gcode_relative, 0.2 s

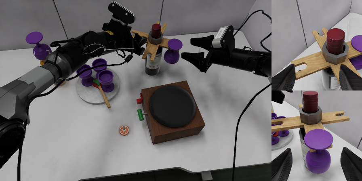R 451 -221 193, 58 77 -28, 80 -60 0, 62. L 493 -50 229, 62 -59 -51, -72 -69 -7, 56. Camera 17 1 694, 51 -5 -86, -10 -99 0

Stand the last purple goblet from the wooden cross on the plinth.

T1 G91 G1 X0.0 Y0.0 Z0.0 A0.0 B0.0 C0.0 S62.4
T2 G91 G1 X0.1 Y-11.3 Z1.6 A-1.7 B-0.1 C-3.9 S56.1
